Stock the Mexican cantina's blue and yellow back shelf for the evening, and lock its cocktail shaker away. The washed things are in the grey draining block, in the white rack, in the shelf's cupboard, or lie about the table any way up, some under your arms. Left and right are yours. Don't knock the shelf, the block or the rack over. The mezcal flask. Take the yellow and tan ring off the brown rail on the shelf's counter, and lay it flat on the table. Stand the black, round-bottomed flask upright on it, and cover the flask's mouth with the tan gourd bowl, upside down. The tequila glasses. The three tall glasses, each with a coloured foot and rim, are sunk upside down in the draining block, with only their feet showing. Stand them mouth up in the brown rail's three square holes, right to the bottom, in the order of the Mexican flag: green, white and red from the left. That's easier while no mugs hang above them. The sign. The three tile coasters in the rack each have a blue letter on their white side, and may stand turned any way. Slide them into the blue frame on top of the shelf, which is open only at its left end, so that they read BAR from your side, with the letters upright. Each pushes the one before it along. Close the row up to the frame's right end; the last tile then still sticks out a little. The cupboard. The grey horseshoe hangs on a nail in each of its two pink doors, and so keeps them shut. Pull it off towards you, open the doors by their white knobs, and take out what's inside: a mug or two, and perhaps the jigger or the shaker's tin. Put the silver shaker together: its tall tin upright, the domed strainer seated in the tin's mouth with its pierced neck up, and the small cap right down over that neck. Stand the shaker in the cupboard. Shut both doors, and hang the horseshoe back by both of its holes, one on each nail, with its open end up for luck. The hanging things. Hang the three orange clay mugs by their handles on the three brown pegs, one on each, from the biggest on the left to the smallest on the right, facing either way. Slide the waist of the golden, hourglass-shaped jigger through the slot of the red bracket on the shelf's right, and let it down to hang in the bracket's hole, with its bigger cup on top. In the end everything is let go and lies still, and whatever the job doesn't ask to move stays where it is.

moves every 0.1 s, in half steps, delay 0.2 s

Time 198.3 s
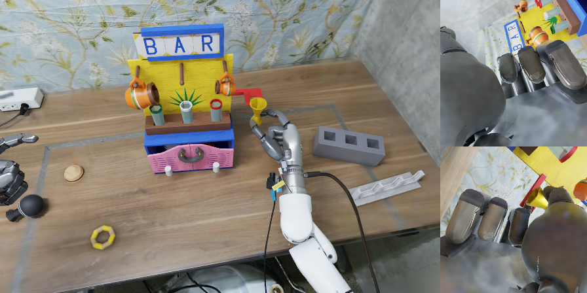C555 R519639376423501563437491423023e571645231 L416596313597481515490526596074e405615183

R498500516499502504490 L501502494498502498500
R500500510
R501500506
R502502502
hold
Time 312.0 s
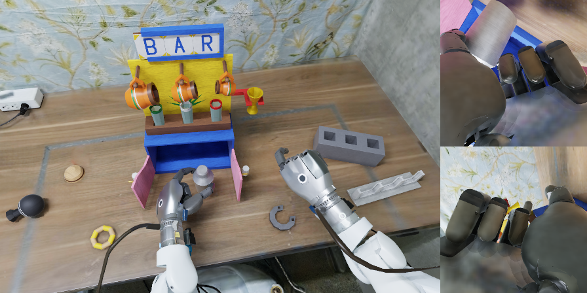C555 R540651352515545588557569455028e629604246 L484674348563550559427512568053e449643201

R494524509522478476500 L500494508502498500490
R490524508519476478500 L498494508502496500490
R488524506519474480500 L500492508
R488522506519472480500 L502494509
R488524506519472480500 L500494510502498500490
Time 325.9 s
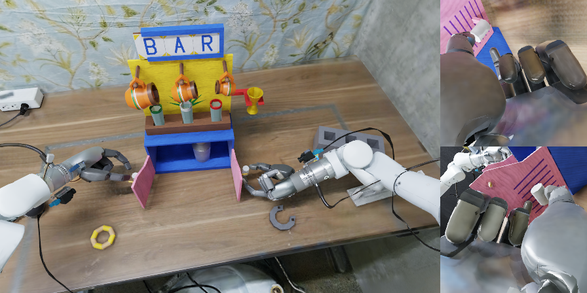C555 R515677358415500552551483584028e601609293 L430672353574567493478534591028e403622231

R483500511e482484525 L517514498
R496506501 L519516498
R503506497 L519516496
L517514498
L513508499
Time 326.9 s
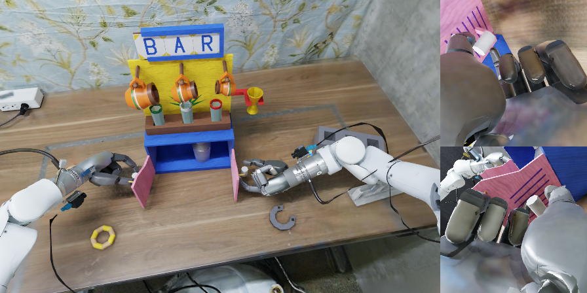C555 R513677360415500552552483584028e598606298 L436678352574567493478534591028e404624230

hold
hold
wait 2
R500500500500500500481 L502500500500500500482
R500500500500500500481 L502500500500500500482
R491500496500516500493 L512500494500486500493
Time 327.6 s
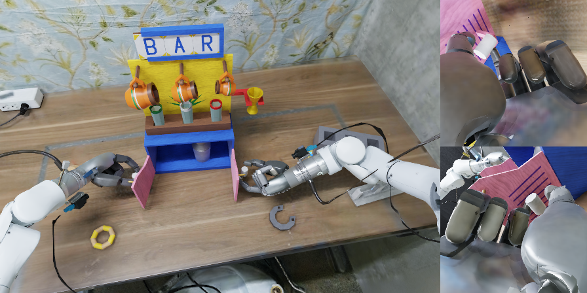C555 R513677360415500552552483584018e599605297 L436678352574567493478535591019e405625228

R480500487500530500500 L523500489500470500495
R475498482498538502500 L539500480500466498495
R470498479498536502500 L550500481500466498495
R468498478498534502500 L551500485501466496505
R466498478498534502500 L556500488501466496500
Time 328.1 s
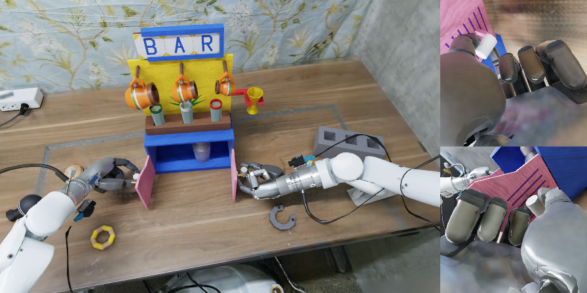C555 R509677360433499575573482566010e610600292 L439678351572568514453533581018e410630217

R465498482498536502500 L555500494501466496500
R465500484498536502500 L551500499501466496500
R466500486498534502500 L544502506498464498500
R467500490498534502500 L537502508498462498500
R466500494498534502500 L534502514500462498500
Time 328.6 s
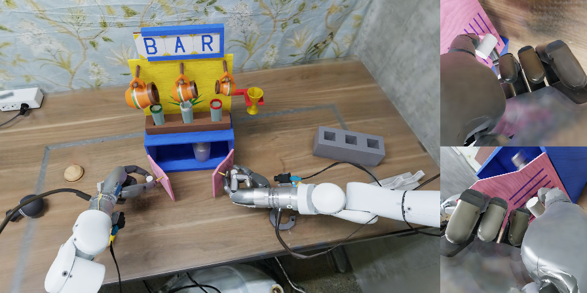C555 R502677359462499592591483537010e613600288 L450678351565567537430534563017e425638212

R466500498498534502500 L531502515500464498500
R474500496500520500500 L520502511498480500500
R478500497500514500500 L516502510498484500500
R483500502498518502500 L516502512500480500500
R481498502498518502500 L517502514500480498500
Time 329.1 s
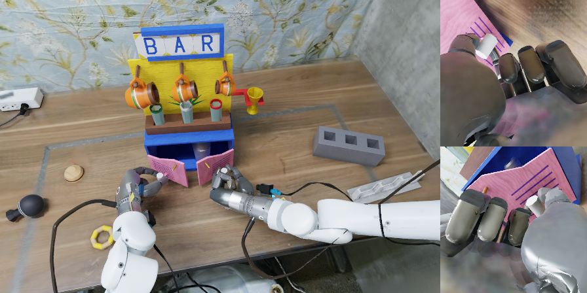C555 R498677361483499599597482517010e608604290 L454678354555567550417534545017e440643215

R484498500500512500500 L514502511498486498500
R485498501500512500500 L510502510498488498500
R485498503500514502500 L509502512500486500500
R483498504500516502500 L511502513500482500500
R485498503500512502500 L510502510498486500500
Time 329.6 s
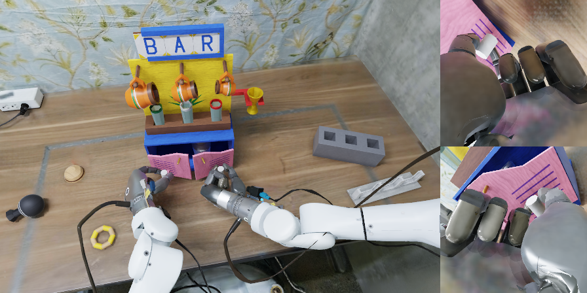C555 R496677362498500600598482502010e603609291 L457678356547566558412534533017e451644219

R488498499 L507502506
R491498496 L503502503
R491498496
R491498496
R493498496
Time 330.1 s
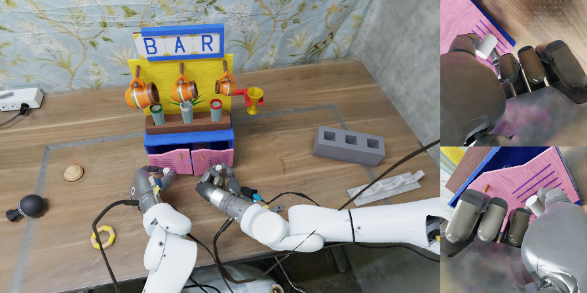C555 R495677363503500600598483497010e600611292 L458678358543567561410534527017e457644222

R493498496
R493498496
R493498496
R493498496
R493498496
R492500500 L501502504
R492500506 L500502510
R492498508 L499502512
R495498511 L495502511
R497500514 L493500511
R500500500 L500500500
R500500500 L500500500
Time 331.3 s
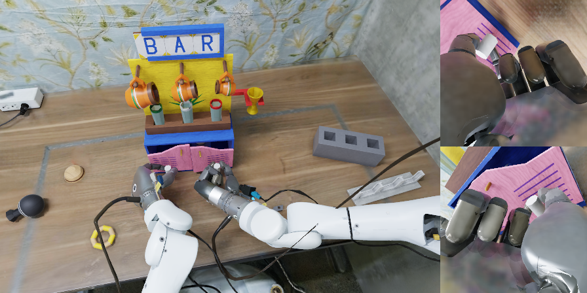C555 R493677365502500600599484498010e599611293 L458678360543567560410534527017e457644224

L500498498
hold
hold
R501502506
R499502512
R501502515
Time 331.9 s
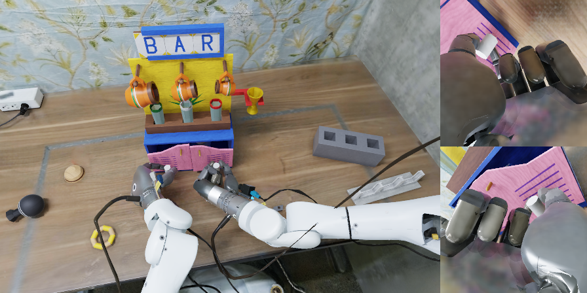C555 R493677365503500600599484497010e599611293 L458678360543567560410534527017e458644224

R503502515
R504500517
R504498519
R507498516
R500500500500500500500
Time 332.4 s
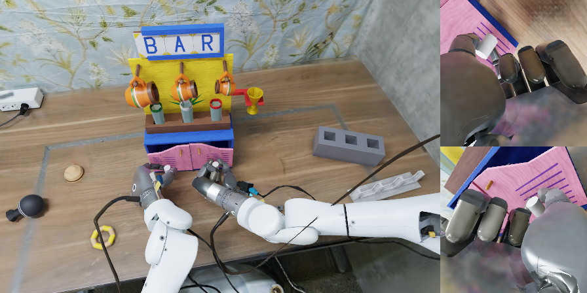C555 R492677367502501600599484498010e598611294 L458678360543567560410534527017e458644224

hold
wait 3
R502500500500500500540 L500500500500500500519
R502500500500500500540 L500500500500500500519
R502500498500500500540 L497494497500500500511
R500500500500500500540 L500500500
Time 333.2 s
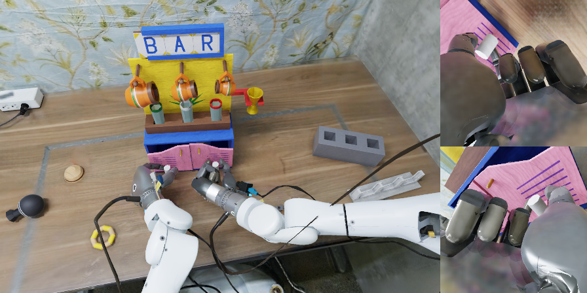C555 R491678366501501600599484499044e598611294 L459678360544567560410534527030e458644224

R500500500500500500531 L500500500
R500500500500500500514
L494500501
L494500501
L494500501
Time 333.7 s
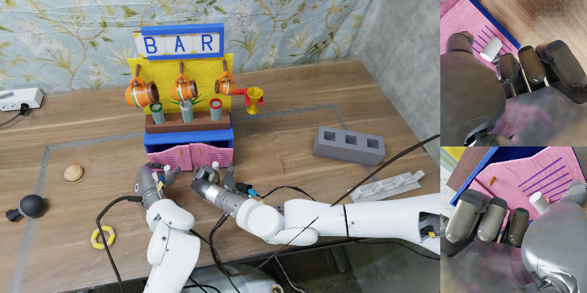C555 R491677365501502600599484499087e598611294 L460677360544567560410535527031e458644224

L494500501
L493500505
L494500509
L493498511
L493498511
L494500507
L500500500
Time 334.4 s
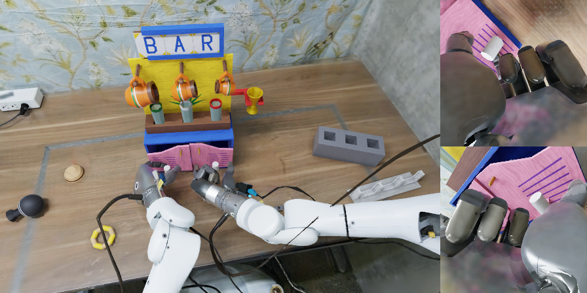C555 R491677365501501600599484499087e598611294 L459677361544567560410534527031e458644225

hold
L500500498
hold
hold
hold
hold
